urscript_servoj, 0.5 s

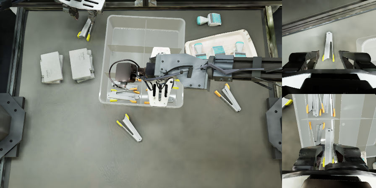R joints -10 20 1 -13 69 -1, 117 -47 95, 17 -2 -98, 98 -6 18, 18. L joints 51 22 3 1 65 -22, 345 197 61, 1 0 -100, -26 -97 0, 44. Camera -120 -1 850, 26 2 -97, 1 -100 -1
servoj([-0.1827, 0.3486, 0.0154, -0.2227, 1.2097, -0.0209]) # right
rq_move(186) # right
servoj([0.8821, 0.3765, 0.0460, 0.0217, 1.1330, -0.3862]) # left
rq_move(81) # left

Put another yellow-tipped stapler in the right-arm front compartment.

servoj([-0.1918, 0.4087, 0.0728, -0.2329, 1.0860, -0.0063]) # right
rq_move(253) # right
servoj([0.8836, 0.4356, 0.0668, 0.0205, 1.0531, -0.3885]) # left
rq_move(77) # left
